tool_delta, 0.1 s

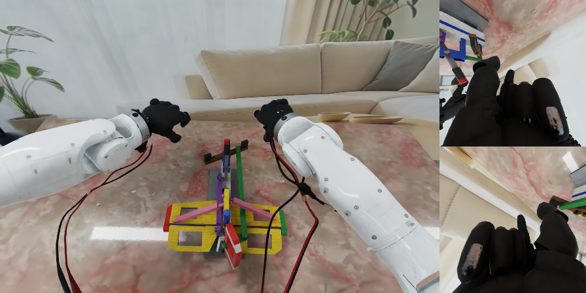R 147 479 517, -22 94 26, 0 27 -96, 33, tips -4 -134 191, 7 -169 187, -26 -133 97, -14 -131 88, 7 -125 77. L -109 471 502, 30 92 24, 25 -32 92, 30, tips -45 130 192, -35 154 186, -41 124 94, -31 126 85, -12 122 85. Camera 689, 1 73 68, 100 -1 0

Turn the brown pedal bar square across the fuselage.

R507502493500500500499t500501500i500500500r500500500 L500500500500500500502t501501500i500499500r500500500l500500500
